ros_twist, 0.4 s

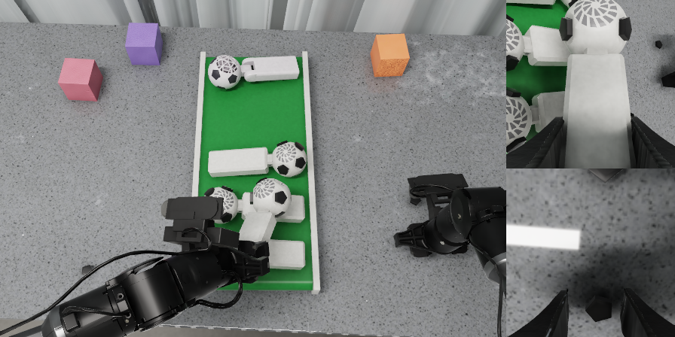R 246 -288 20, 6 1 -100, 11 -99 0, 37. L 190 19 165, 46 -51 -73, -16 -85 50, 44. Camera -1 0 850, 42 2 -91, 3 -100 -1

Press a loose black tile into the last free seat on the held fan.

right_twist: {linear: {x: -0.001, y: 0.000, z: -0.001}, angular: {x: 0.01, y: -0.01, z: 0.00}}
right_gripper: {position: 0.037}
left_twist: {linear: {x: 0.000, y: 0.000, z: 0.000}, angular: {x: 0.00, y: 0.00, z: 0.00}}
left_gripper: {position: 0.000}
